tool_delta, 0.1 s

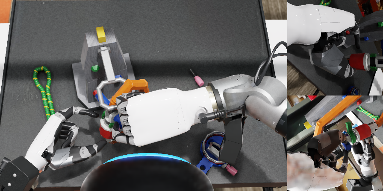R -20 659 254, -63 72 30, -69 -33 -64, 14, tips 5 88 180, -5 119 178, -14 82 116, -32 84 115, -51 89 116. L -65 710 259, 95 6 30, 30 -11 -95, 50, tips -3 -64 186, -12 -132 181, -21 -81 116, -38 -83 114, -56 -87 113. Camera 861, 3 91 42, 100 -3 0

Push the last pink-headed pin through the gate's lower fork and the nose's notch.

R500500500500500500486t500500500i500500500m500500500 L499501510500500500507t500499500i500500500
